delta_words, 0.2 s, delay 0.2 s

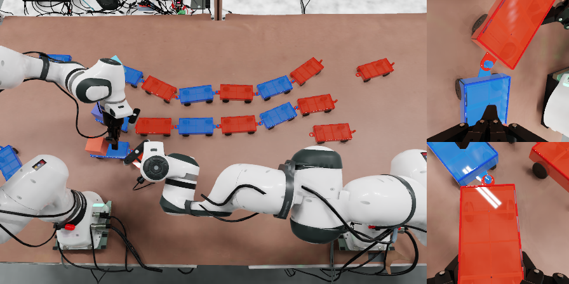R -265 1014 259, -28 93 25, 67 -1 75, 72. L -414 981 340, -18 79 -58, 0 -59 -80, 0. Camera 1041, -1 94 34, 100 1 0

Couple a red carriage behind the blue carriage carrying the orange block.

R near 1 cw 1 open 17 L right 7 down 11 near 2 tipnear 1 ccw 1 tipright 2
